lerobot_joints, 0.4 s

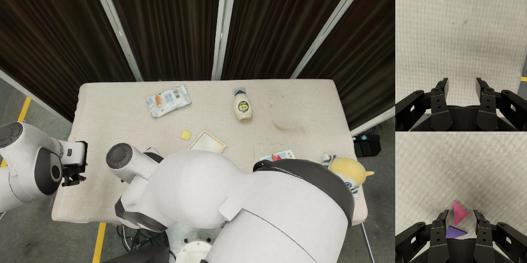R joints 38 29 13 -126 -14 153 68, 343 183 28, 0 0 -100, -78 -62 0, 36. L joints 12 -5 11 -158 2 153 59, 361 400 111, 0 0 -100, -99 -11 0, 42. Camera 183 -17 866, 40 2 -92, 1 -100 -1
{"right_j1.pos": 37.8, "right_j2.pos": 29.1, "right_j3.pos": 12.7, "right_j4.pos": -125.5, "right_j5.pos": -14.3, "right_j6.pos": 153.3, "right_j7.pos": 68.4, "right_grip.pos": 42, "left_j1.pos": 11.9, "left_j2.pos": -4.5, "left_j3.pos": 11.4, "left_j4.pos": -158.0, "left_j5.pos": 2.3, "left_j6.pos": 153.5, "left_j7.pos": 59.4, "left_grip.pos": 50}

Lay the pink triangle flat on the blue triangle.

{"right_j1.pos": 37.8, "right_j2.pos": 30.1, "right_j3.pos": 12.6, "right_j4.pos": -125.1, "right_j5.pos": -14.6, "right_j6.pos": 153.9, "right_j7.pos": 68.4, "right_grip.pos": 43, "left_j1.pos": 11.9, "left_j2.pos": -4.5, "left_j3.pos": 11.4, "left_j4.pos": -158.0, "left_j5.pos": 2.3, "left_j6.pos": 153.5, "left_j7.pos": 59.4, "left_grip.pos": 49}
